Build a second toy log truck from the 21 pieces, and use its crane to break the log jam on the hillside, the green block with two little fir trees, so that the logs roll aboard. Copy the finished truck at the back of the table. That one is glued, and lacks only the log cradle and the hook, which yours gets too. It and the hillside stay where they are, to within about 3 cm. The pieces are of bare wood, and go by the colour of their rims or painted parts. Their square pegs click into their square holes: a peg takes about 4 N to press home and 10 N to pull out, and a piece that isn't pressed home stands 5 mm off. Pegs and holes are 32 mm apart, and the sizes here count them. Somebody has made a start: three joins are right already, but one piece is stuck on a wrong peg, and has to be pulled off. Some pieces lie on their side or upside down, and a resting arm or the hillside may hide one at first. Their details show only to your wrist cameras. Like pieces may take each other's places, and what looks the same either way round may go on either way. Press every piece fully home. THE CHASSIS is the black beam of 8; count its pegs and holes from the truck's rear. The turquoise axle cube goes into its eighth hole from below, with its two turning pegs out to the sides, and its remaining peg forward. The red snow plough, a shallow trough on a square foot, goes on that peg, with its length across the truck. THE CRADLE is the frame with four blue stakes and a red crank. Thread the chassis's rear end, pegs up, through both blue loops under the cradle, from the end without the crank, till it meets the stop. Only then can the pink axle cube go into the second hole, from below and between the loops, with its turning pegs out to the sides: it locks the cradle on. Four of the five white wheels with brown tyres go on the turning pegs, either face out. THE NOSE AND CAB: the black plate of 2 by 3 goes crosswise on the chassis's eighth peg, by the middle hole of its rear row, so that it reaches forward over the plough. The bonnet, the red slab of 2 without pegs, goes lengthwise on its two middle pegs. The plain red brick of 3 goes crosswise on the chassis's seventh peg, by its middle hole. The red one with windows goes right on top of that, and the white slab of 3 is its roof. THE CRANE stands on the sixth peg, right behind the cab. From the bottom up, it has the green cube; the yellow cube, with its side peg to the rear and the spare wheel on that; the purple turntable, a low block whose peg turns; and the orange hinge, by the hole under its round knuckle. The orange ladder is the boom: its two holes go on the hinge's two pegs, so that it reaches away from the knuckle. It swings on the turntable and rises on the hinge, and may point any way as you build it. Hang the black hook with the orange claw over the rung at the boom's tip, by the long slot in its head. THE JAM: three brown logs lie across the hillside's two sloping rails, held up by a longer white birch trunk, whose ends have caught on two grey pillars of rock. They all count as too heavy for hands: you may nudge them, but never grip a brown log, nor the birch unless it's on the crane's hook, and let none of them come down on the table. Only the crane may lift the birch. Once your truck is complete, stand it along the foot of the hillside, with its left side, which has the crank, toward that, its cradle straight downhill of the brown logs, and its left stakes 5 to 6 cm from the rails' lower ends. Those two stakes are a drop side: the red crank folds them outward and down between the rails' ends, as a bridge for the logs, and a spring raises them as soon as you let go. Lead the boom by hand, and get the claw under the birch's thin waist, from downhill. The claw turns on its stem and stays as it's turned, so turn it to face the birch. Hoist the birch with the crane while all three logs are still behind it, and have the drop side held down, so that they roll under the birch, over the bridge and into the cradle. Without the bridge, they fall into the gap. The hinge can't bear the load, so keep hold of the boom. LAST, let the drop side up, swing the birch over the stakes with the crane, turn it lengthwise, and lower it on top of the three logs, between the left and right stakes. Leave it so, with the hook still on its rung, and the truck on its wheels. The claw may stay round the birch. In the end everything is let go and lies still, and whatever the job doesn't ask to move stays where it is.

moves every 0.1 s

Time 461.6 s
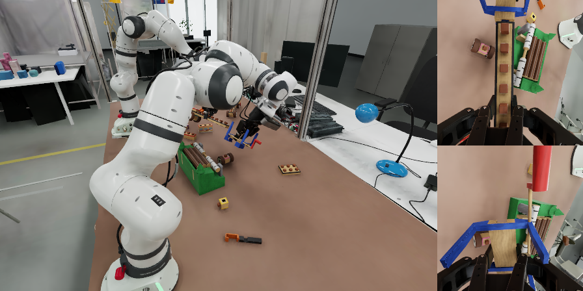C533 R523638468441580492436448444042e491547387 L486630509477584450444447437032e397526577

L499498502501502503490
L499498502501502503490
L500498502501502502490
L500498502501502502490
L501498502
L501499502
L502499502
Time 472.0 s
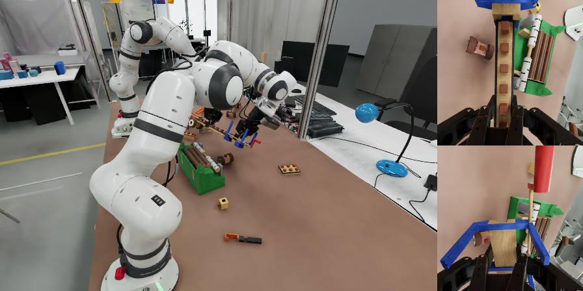C533 R522637469441580493437448443042e491547387 L488640504470584455441447439032e406533574

R503501498 L493501506
R503501497 L493501506
R503501497 L493501506
R503501497 L493501506
R503501497 L493501506
R503501497 L493501506
R503501497 L493501506
R504501496 L494501505
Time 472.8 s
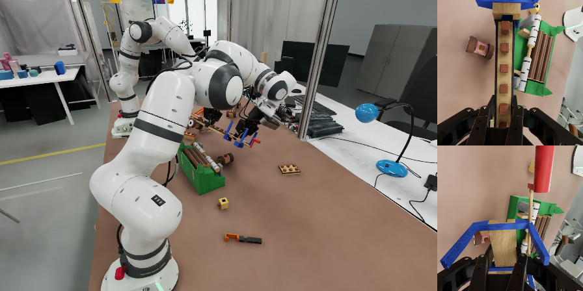C533 R522637470440580493436448443042e491547387 L487640505471584454441447439032e405532575

R504502496 L495500504
R504502496 L495500502
R504502496 L495499500
R504502496 L494498499
R504502496 L494498499
R504502496 L494498499
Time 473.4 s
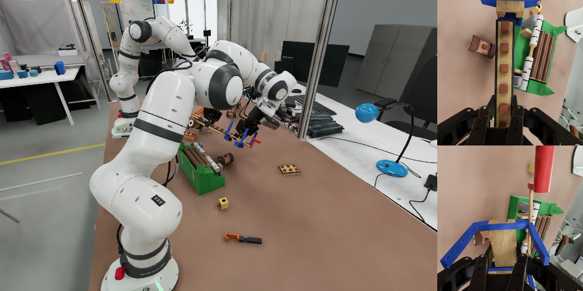C533 R523637470441580493436448443042e491547387 L487640506472584454442447438032e405532575

R503502496 L494498499
R502501497 L494498499
R501501498 L495498499
R500501498 L496499499
R500501498 L497499499
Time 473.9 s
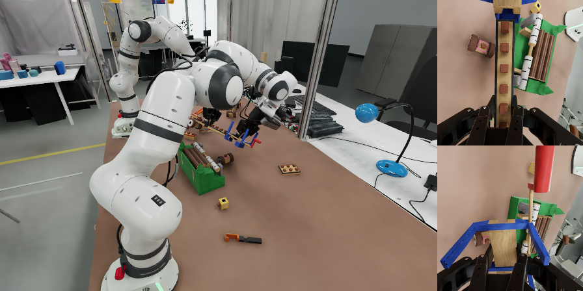C533 R523637469441580493436448444042e491547387 L486640506472584454442447438032e404531575

R500501498 L497499499
R500501498 L498499499
R500501498 L498499499
R500501498 L498499499
R500501498 L498499499
R500501498
hold
L500500499
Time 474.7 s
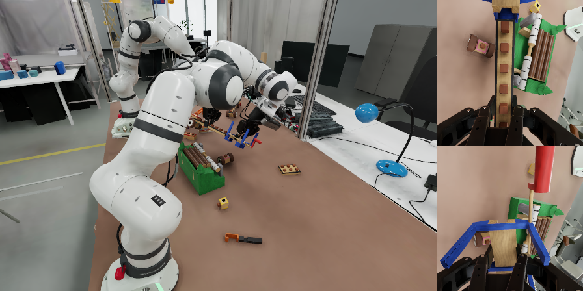C533 R523638469441580493436448444042e491547387 L486640505472584454441447439032e404531575

L501500499
L502500498
L503500497
L503500496
L504500496
L504500497
L504500497
L504500497
L504500497
L505500498
L504500498
L504501498
L503502498
L503502498
L503502498
L503502498
L503502498
L503502498
